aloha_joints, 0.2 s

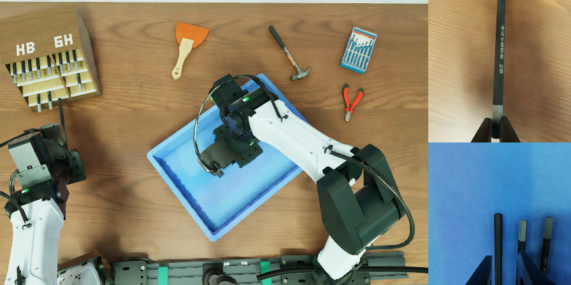R joints 34 107 74 -57 -11 -93, 269 -43 66, -9 11 -99, 82 58 -1, 17. L joints 18 65 28 -19 4 4, 264 333 80, 53 14 -84, 25 -97 0, 6. Camera 30 30 885, 32 -4 -95, -3 -100 3
[0.318, 1.138, 0.494, -0.336, 0.071, 0.075, 0.06, 0.597, 1.875, 1.295, -0.988, -0.184, -1.618, 0.17]

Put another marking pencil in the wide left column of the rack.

[0.318, 1.138, 0.495, -0.336, 0.071, 0.075, 0.00, 0.593, 1.886, 1.254, -0.951, -0.186, -1.640, 0.17]
